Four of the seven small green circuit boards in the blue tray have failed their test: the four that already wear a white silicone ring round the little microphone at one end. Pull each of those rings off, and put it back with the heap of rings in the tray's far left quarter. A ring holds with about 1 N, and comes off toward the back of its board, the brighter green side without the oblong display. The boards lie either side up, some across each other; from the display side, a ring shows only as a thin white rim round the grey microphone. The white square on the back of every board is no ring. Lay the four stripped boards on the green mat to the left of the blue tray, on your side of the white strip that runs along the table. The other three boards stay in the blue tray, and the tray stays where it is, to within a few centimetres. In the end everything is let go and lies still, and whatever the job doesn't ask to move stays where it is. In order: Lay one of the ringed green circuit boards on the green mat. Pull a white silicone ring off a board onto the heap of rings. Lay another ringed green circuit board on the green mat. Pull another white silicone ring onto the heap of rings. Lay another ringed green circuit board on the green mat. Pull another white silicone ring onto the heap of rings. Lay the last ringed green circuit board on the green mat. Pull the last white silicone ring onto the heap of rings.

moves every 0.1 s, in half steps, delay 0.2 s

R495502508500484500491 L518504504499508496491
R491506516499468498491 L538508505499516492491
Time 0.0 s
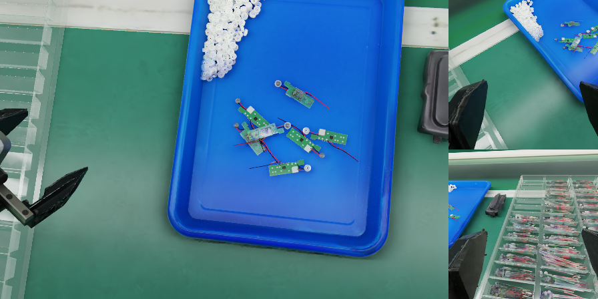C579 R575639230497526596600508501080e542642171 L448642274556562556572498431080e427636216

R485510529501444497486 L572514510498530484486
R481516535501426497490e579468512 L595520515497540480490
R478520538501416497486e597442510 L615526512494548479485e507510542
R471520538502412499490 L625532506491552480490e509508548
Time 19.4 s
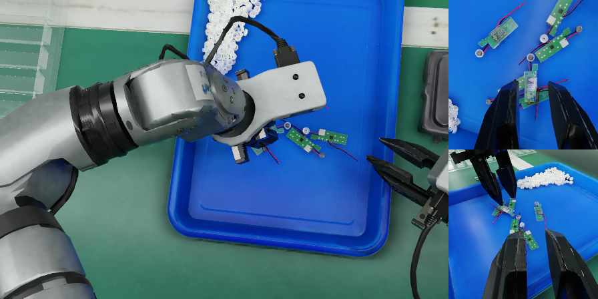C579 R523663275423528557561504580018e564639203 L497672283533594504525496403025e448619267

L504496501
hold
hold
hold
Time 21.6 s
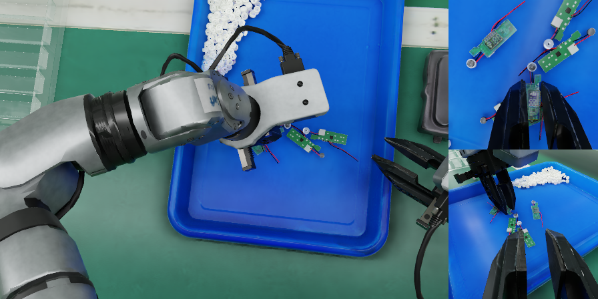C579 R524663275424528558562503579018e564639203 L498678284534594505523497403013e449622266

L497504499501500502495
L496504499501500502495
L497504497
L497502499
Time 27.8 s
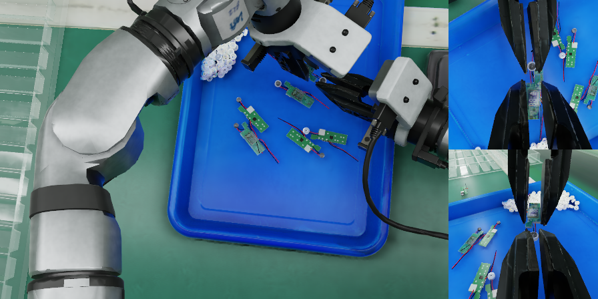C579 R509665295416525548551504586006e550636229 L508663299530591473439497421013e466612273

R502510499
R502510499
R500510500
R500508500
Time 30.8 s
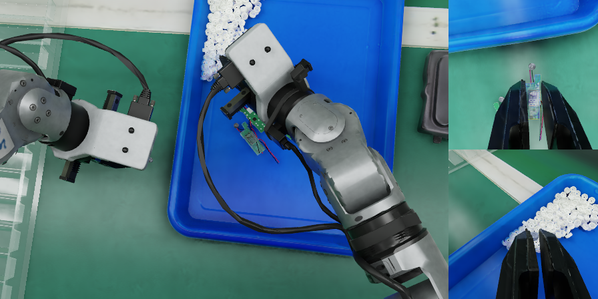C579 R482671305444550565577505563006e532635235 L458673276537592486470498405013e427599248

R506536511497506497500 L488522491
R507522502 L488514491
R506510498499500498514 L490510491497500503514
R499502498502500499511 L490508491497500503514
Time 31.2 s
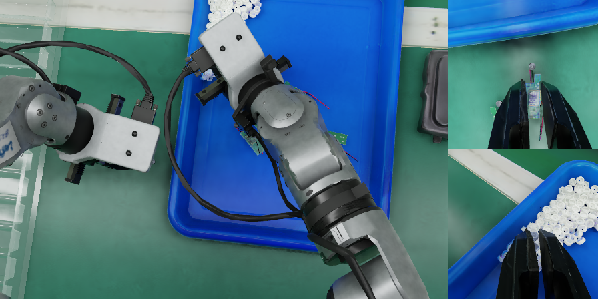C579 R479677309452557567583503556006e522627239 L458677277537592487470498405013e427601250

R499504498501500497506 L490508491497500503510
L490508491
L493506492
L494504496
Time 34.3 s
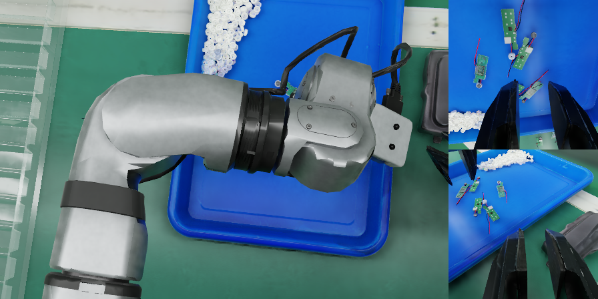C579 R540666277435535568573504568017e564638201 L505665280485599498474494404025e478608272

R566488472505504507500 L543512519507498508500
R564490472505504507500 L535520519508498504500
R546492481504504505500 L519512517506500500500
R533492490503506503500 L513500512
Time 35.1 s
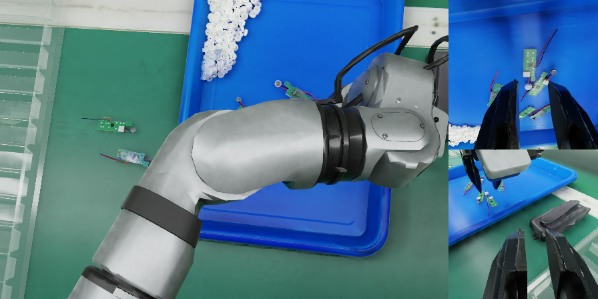C579 R551664271432529567571504570017e566637200 L513670282478597499478494403025e491611266

R512494498 L506492504
R508498499 L505494502
R504500499
hold
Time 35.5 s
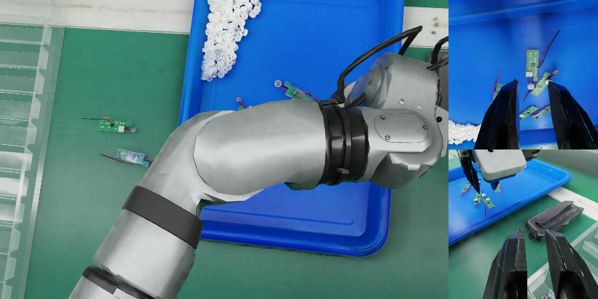C579 R553663271433528569572504569017e567636199 L514670283478598501477496403025e492611266

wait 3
L499512498
L501524496
L501532496
L501530497
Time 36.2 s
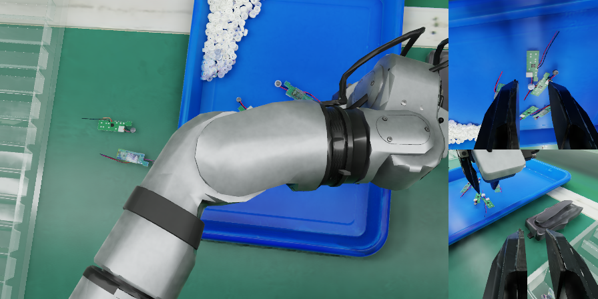C579 R553663271433528569573504569017e567636199 L514670283478597501476496403025e492611266

L502526499
L500522500
L500520500
L500518500
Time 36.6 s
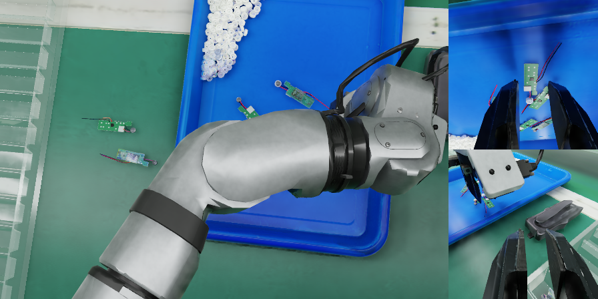C579 R554663271433528569573504569017e567636199 L514675282478597501476496403025e493614265

L502512499
L502508499
L499508496498500501492
L499508496498500501492
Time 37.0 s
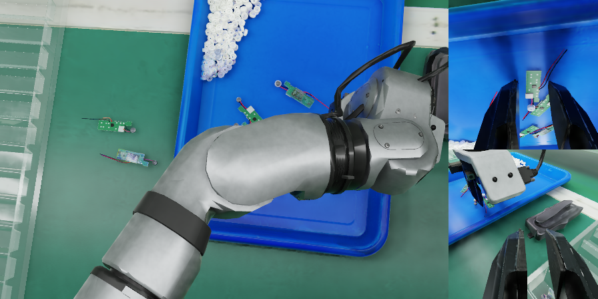C579 R554663271433528569573504569017e567636199 L514677283478597502477496403025e493616264

L498508494498500501486
L497508492496500501488
L497508491496500501491
L497506491496500501492
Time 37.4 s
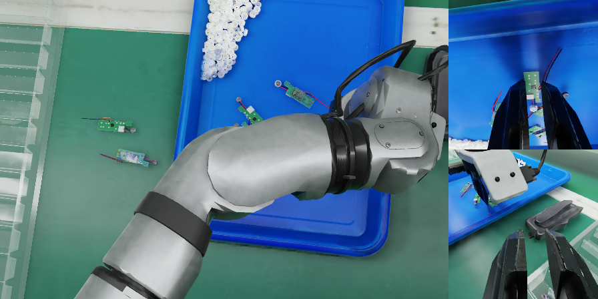C579 R554663271433528569573504569017e567636199 L515677284478597503477498403012e493616264

L497506491496500501495
L497506492
L497504492
L498502494
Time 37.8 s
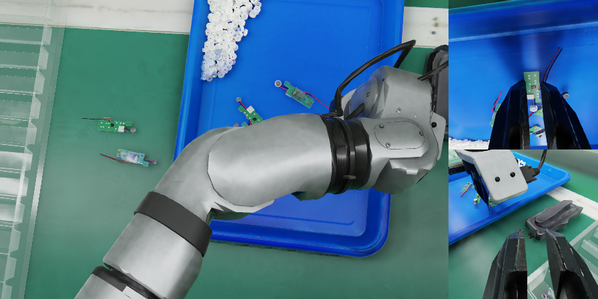C579 R554663271433528569573504569017e567636199 L515677284478597503477498403012e493616264

L498484494
L498466494
L495452498500522500490
L494442506506544498490
L491456499504568499490
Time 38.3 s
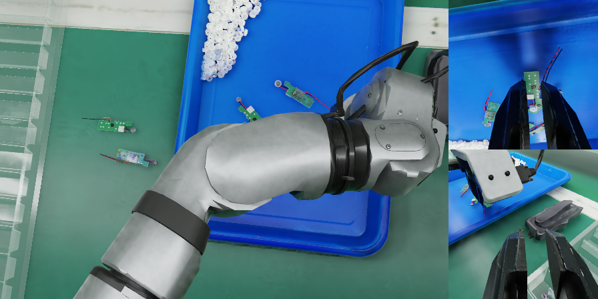C579 R554663271433528569573504569017e567636199 L514675281477597500475494403012e492614265

L495472491504582499490
L496480495506588498490
L499480496506588498490
L499480498506590498490
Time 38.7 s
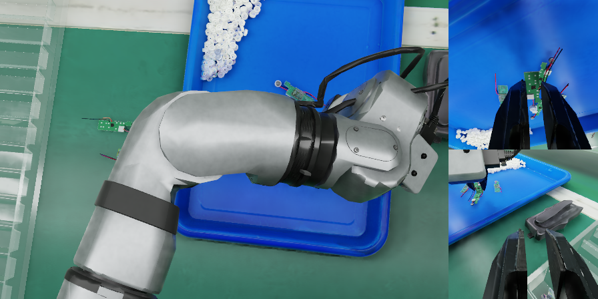C579 R554663271433528569573504569017e567636199 L511669282478597508441494419012e485607270

L501480497505590496490
L499480496505590496490
L500480494505590496490
L500482494504590494490e450482503
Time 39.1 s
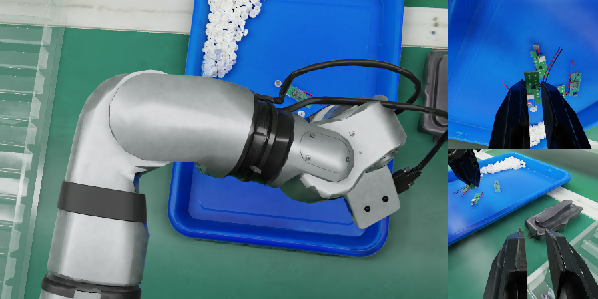C579 R554663271433528569573504569017e567636199 L510667283485597518409494460012e477602272

L499484492504590494490e452488502
L502482493504590494490
L503482490504590494490
R482498502500488500500 L499484492504588494490
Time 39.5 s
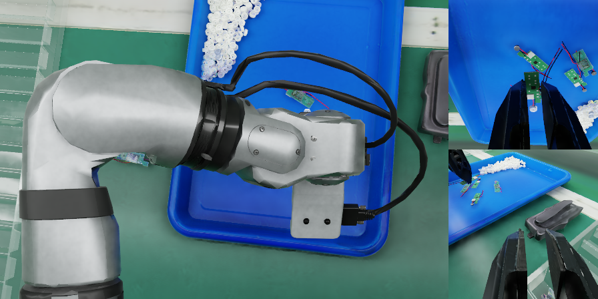C579 R554663271433528569573504569017e567636200 L510665282498597523401495511012e468599273

R463498503499476498500 L495488493504588494490
R427498505499452496500 L495488493502588495490
R401502504497436492500 L494490494503588497490e478496497
R386504503497422491500 L492488496503586497490e480502497
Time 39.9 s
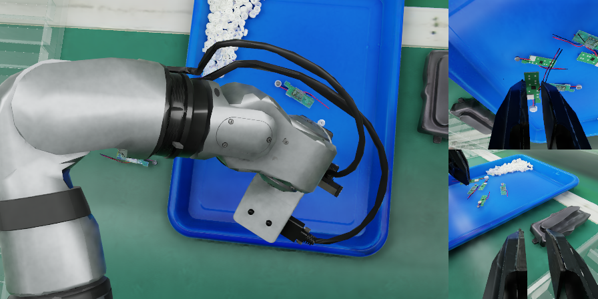C579 R550662271427527563566504575017e566636203 L511664280513597521420498561012e463596272

R380510498494418489500 L495486498504586494490
R386514496494426489500 L496484499504584494490
R394520494494436489500 L494488500504580494490
R421524492495462493500 L496488499505566496490
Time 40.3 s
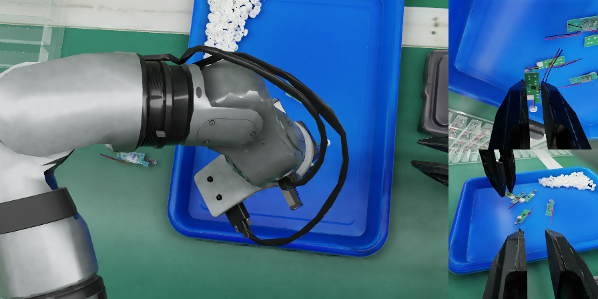C579 R530660272408530525526502596017e563634218 L510664277523597510462499592012e460596272

R442522493497482497500 L498488501505550496490
R466514495 L503488503505528496490
R480502499 L506486506504512494490
R489500500 L508488505502504495490
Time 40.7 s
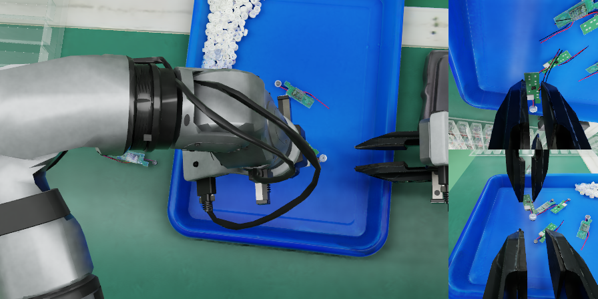C579 R518663270406534504505504600017e558632227 L509664274526597502497499600012e459595271

R492500501 L510488505
R492500501 L510488505
R492500501 L510488503
R494498502 L510490503
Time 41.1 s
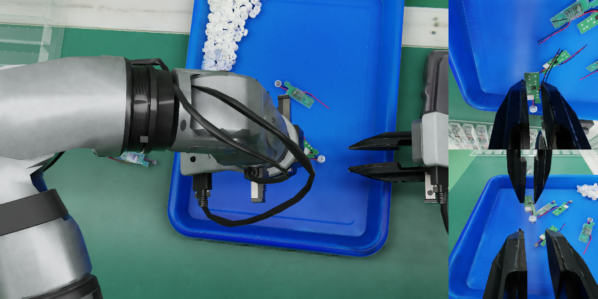C579 R517664270406533503505504600017e557632227 L509664274526597502501498600012e458595271

R496498501 L505494502
L503496501
hold
hold
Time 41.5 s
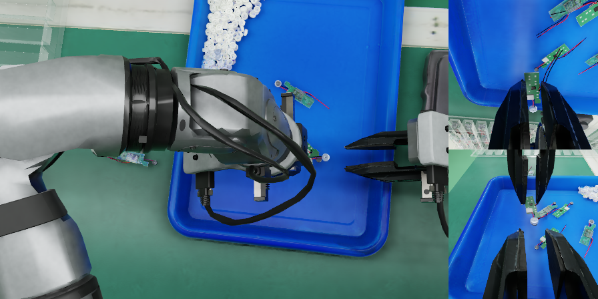C579 R516664270406533502504503600017e557632228 L510662275528596502501498600012e458595271

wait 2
R488504502
R476506504
R480504503
R483504500
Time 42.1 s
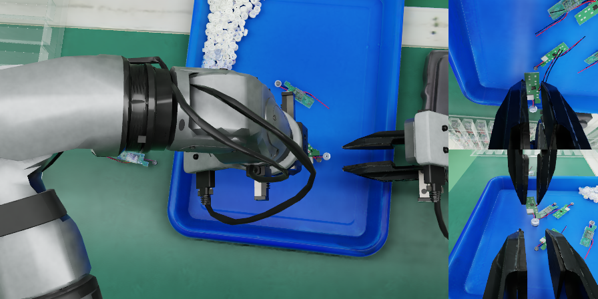C579 R515664271406534502503503600017e556632228 L510662275528596502501497600012e458595271

R483506500
R487508498
R490508497
R492506496e508494499
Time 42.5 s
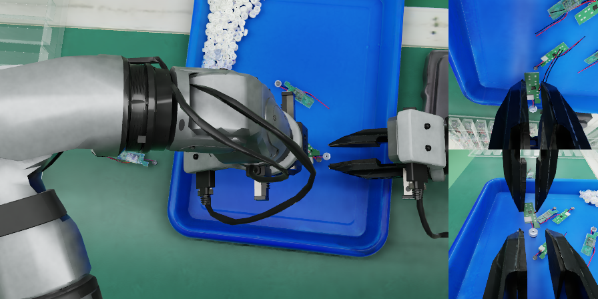C579 R512664271406534502503503600017e556633228 L510662275528596502501497600012e458595271

R492506496e508492499
R493498498
R496496499499502504495
R501496502499502503495
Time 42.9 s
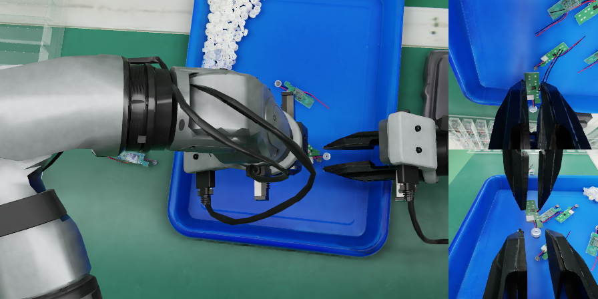C579 R511666271406535502503503600017e556632228 L510662275528596502501497600012e458595271

R501496502501502502494
R501498502499502503495
R501498502499502503495
R500498500499500503495
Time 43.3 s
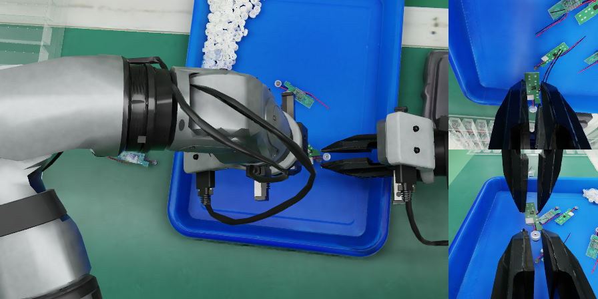C579 R510666271406535502504503600009e556632229 L510662275528596502501498600012e458595271

R500498500500500500495
R500498500500500500495
R500498500500500500495
R500496500500500500506
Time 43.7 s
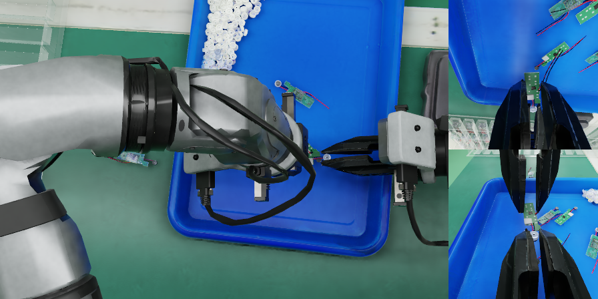C579 R510666271406534502504504600006e556632229 L510662275528596502501498600012e458595271

R498492501
R498486501
R498482501
R498488501
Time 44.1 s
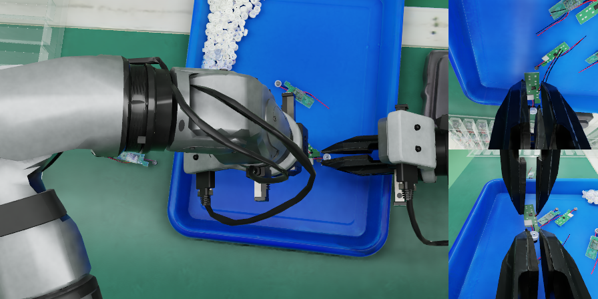C579 R510665271406534502504504600006e557632228 L510662275528596502501498600012e458595271

R498492501
hold
hold
hold
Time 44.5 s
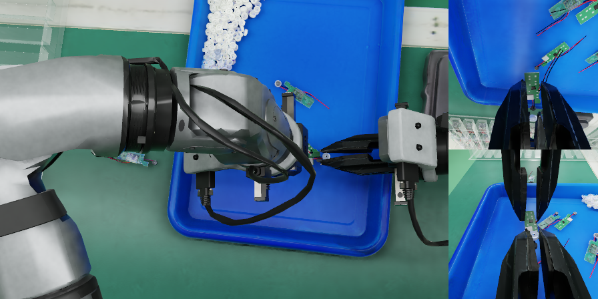C579 R510663271406534502503504600006e558631228 L510662275528596502501498600012e458595271

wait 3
L484500502
L465500502
L439502514500478500490
L425502521499458503490
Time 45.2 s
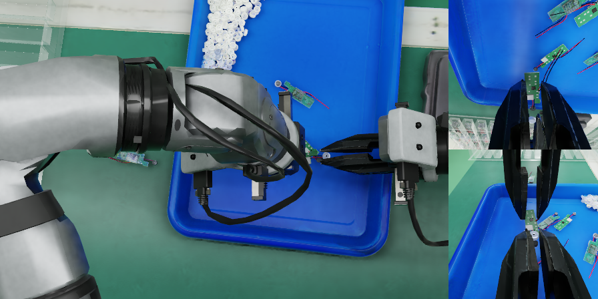C579 R510663271406534502503504600006e558631228 L508662275528596502500498600012e456594270

L418502527496438501490
L419504529492428503490
L420506531492422503490
L422504532492420503490
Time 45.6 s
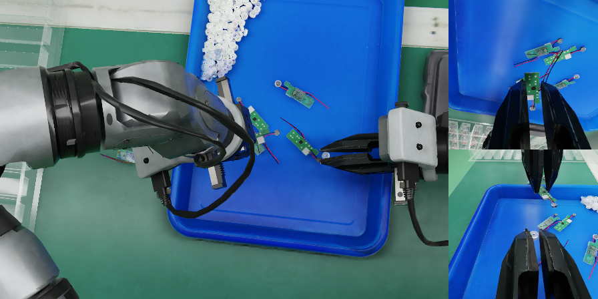C579 R510662271406534502503504600006e558631228 L494662281526596511473497596012e445594266

L422504532494418502490
Re508490504 L425504533494418502490
R488506513499512496500e509490501 L425504533494418502490
R472506527499522496500 L425502533494416500490
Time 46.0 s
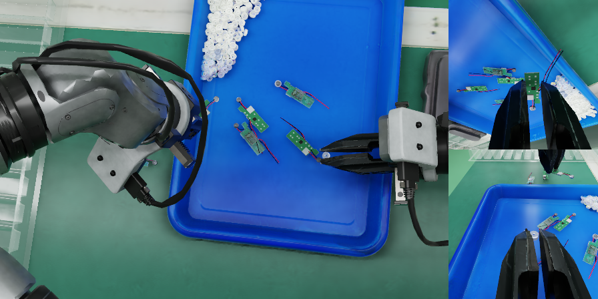C579 R510663271406534502504504600006e558631228 L479662289517597519431498572012e437595260

R445514548495540493500 L423504534494416500490
R433522567491554488500 L422504537494416500490
R420528580488566485500 L418510538494416502490e489518493
R416532586487574481500 L414516539496416501490e493520498
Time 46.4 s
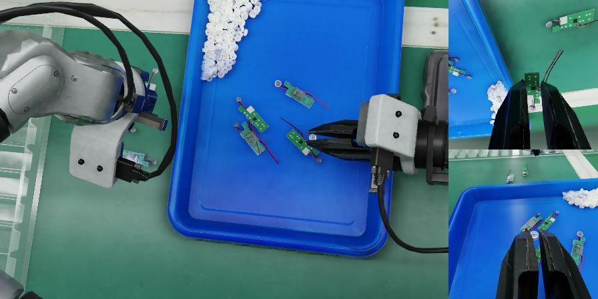C579 R505664278409538519522504597006e558631228 L463662296505597523405498530012e433596257

R417530589488576479500 L445532535499442498490
R422530590488578479500 L477542532505468496490
R442532581489566481500 L492548513501486497490
R461540569489554483500 L494540506502492499490
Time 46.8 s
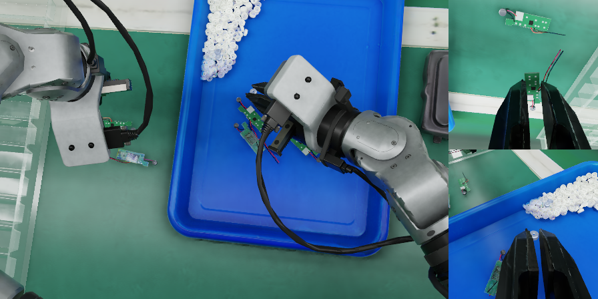C579 R488670295430549552562506578006e547633233 L448667301493598520401496489012e432599256

R483540548494532489500 L496528506
R493540532500516494500 L497526503
R504526518502506495500 L494516502
R502512506 L494508502
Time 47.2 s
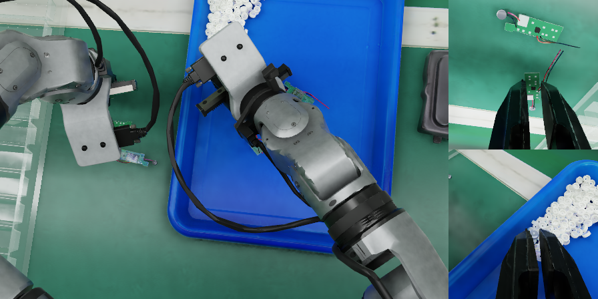C579 R479675306450557565581505558006e529630238 L448674302494598519401497484012e434601259

R500502500503498497514 L496504501501500502514
R494498500503496497511 L496504499501500502514
R491498499503496497506 L496504499500500500511
R493498498 L497504497
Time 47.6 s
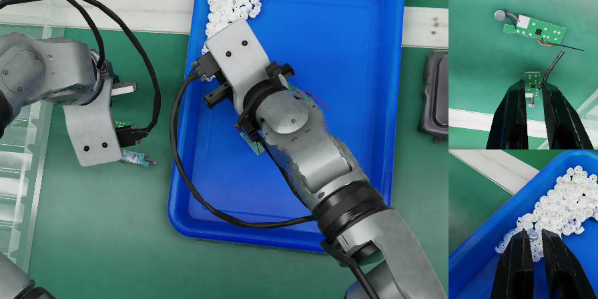C579 R480678308453557567583504555014e525629239 L448675302494598520401497484019e434602259

R491496499 L497502499
R493496498
hold
hold
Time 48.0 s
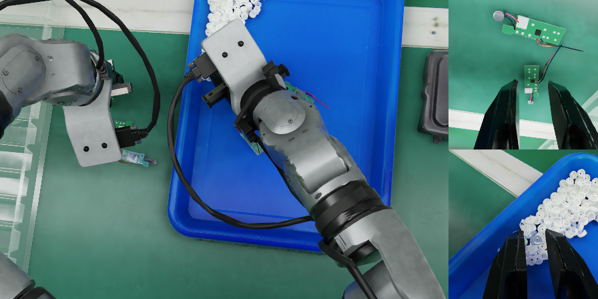C579 R480678308452557567582503557017e525628239 L448676302494598520401497484025e434602259

hold
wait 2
R513488500 L500482500
R525474499 L500464500
R548458487501498504500 L515436499498494501500
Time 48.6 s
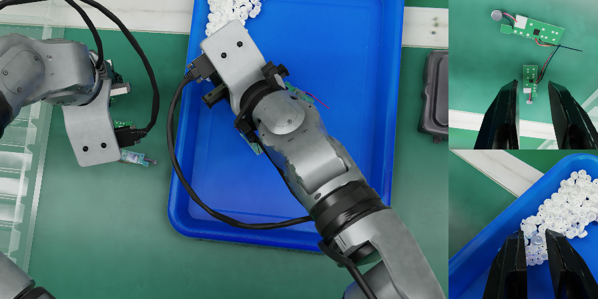C579 R480677308452557567582502557017e526629239 L448675302494598520401497484025e434601259

R562450471503494508500 L533420497497488497500
R580454444507486514500 L576442494493472492500
R587460422514480521500 L607472491490458489500
R593462411517478524500 L629492492488446490500
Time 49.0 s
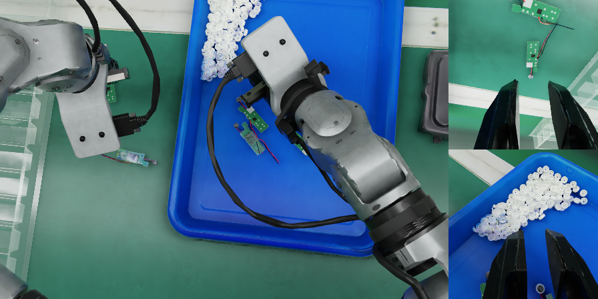C579 R493673305453557568582500557017e540632235 L450665303491598520402495479025e434599258

R590456412522476526500 L630494494490442489500
R594452419524476525500 L626496495490438491500e564528547
R604452424524478525500 L624494496490438491500e573534544
R595454434523482522500e533494416 L625492498491438488500
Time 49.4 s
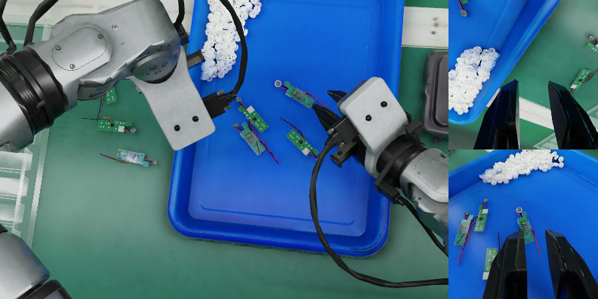C579 R513671289440547565575504566017e560636218 L470665301491599510412497453025e442601265

R590458444522488520500e518498432 L625486504493438488500
R574468465517494513500 L608498504493444492500
R566476476515496505500 L600506506495452491500
R539482490508500505500 L567514508498468494500
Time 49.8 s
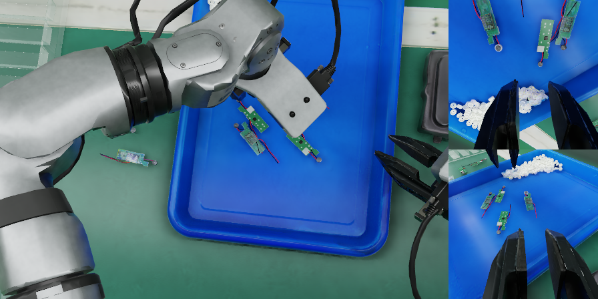C579 R527666276428533561566506575017e568635204 L492667298493600501431496428025e458607272

R527488499506504504500 L540520511501482496500
R518490502503506503500 L518512508501492497500
R516492503501506502500 L511498507
R514494503 L508490504
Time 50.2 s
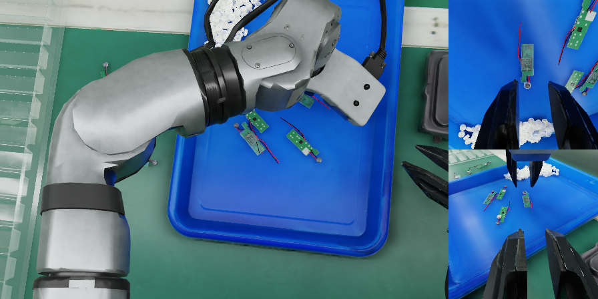C579 R532664274426529560564503577017e568634201 L503671297494600498444495417025e470611273

R512492504 L507490502
R510494503 L507490502
R509498501 L509490501
R504500501 L508492504
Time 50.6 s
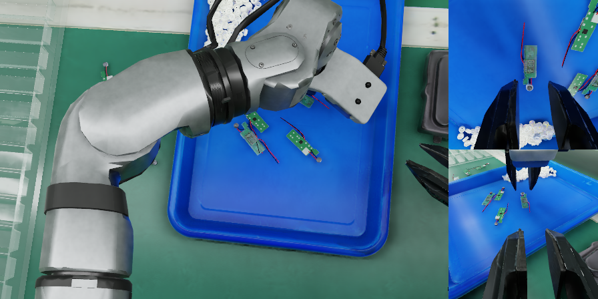C579 R533663274426528561565504576017e569633201 L503671297494600498445495417025e471612273

L505494502
L503496501
hold
hold
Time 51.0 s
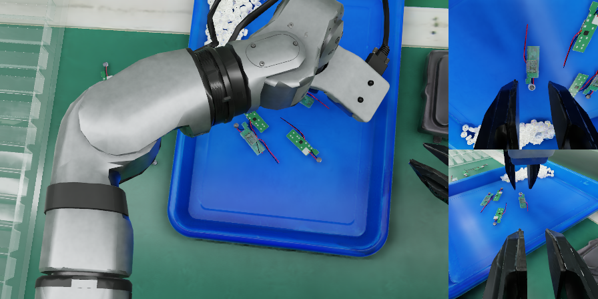C579 R533663274427528562565504576017e569633201 L504671298495600498445496417025e471611273

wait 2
L503512497
L504522492
L502530493
L501530496
L499528498
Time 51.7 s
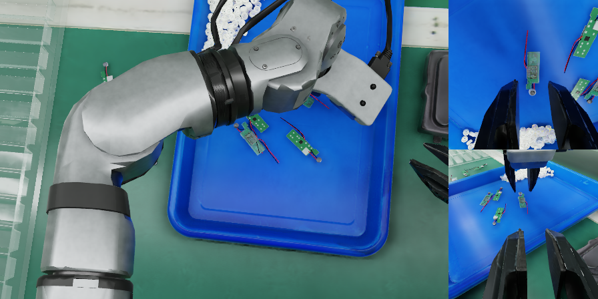C579 R534663274427528562565504576017e569633201 L505672297496600498444496417025e471612273

L497526499
L496522499
L496520499
L496516501
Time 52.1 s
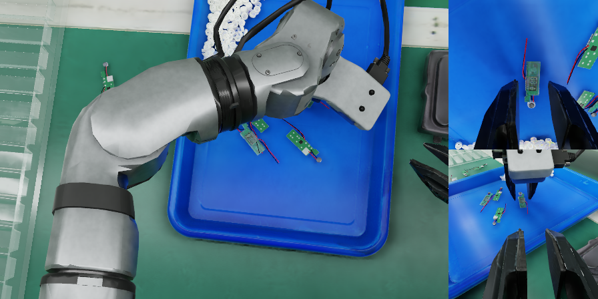C579 R534663274427528562565504576017e569633201 L505676297497600498445496416025e472614272

L496512499
L496508499501502502492
L496508499501502502492
L494508500501500502486
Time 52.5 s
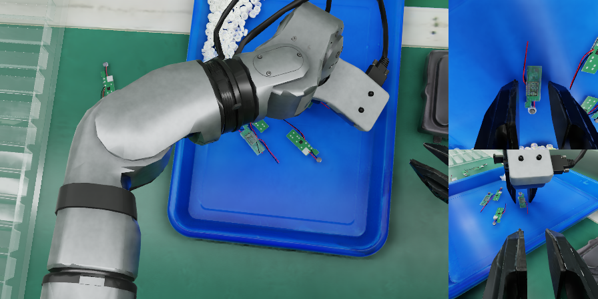C579 R534663274427528562565504576017e569633201 L505678297497600498445496416023e472615272

L493508498499500504488
L494506496499500504491
L492506496499500503492
L494506496499502503495
